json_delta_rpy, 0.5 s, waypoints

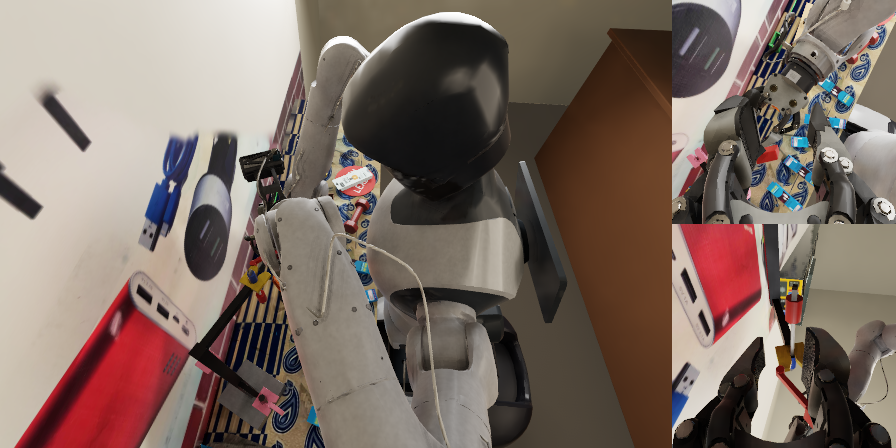R 344 57 393, 21 98 2, -98 21 0, 32. L 308 -1 527, 31 -63 -71, -90 -44 0, 37. Camera 168 380 1055, 5 -57 -82, -100 -9 0

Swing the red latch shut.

{"right": {"position": {"x": 6.0, "y": -7.5, "z": -3.0}, "rotation": {"roll": 1.4, "pitch": 3.8, "yaw": -3.0}, "grip": 0.66}, "left": {"position": {"x": 9.3, "y": -10.1, "z": -13.1}, "rotation": {"roll": 0.1, "pitch": 0.5, "yaw": -0.4}, "grip": 0.30}}
